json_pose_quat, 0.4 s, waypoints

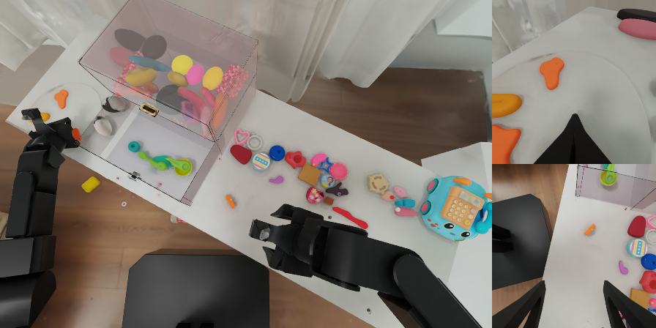R 319 -244 216, 13 48 -87, 97 -25 0, 60. L 628 361 25, 88 12 -47, 12 -99 -2, 0. Camera 339 -188 686, 24 0 -97, 2 -100 1
{"right": {"position": [0.319, -0.244, 0.216], "rotation": [0.155, -0.764, -0.593, -0.204], "gripper": 0.060}, "left": {"position": [0.628, 0.361, 0.025], "rotation": [0.038, -0.855, -0.048, -0.514], "gripper": 0.000}}

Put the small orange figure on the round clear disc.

{"right": {"position": [0.319, -0.245, 0.216], "rotation": [0.154, -0.765, -0.590, -0.206], "gripper": 0.061}, "left": {"position": [0.632, 0.354, 0.025], "rotation": [0.034, -0.856, -0.045, -0.514]}}
